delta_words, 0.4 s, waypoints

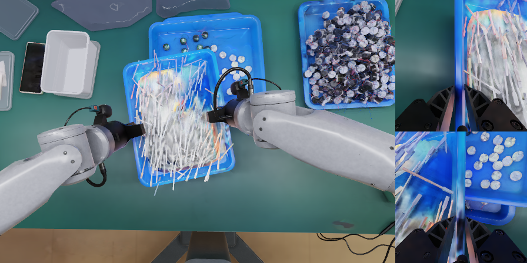R 40 736 117, -29 93 20, 95 26 17, 12. L -194 737 69, 21 94 27, 95 -26 17, 14. Camera 851, -4 100 9, 100 4 0

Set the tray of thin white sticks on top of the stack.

R right 53 down 6 away 114 cw 5 close 12 L right 50 down 6 away 134 tipaway 1 cw 5 close 14
